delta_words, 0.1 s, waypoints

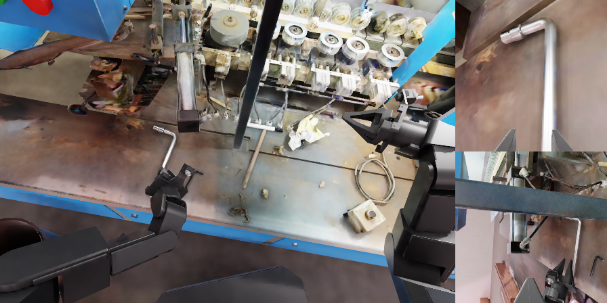R 304 416 303, -81 28 52, 34 94 2, 0. L -125 707 275, -24 46 85, 75 64 -14, 23. Camera 766, 8 89 44, 100 -9 0

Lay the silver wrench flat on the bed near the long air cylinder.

R away 1 tipaway 0 L right 3 up 42 near 19 tipaway 1 cw 1 close 1
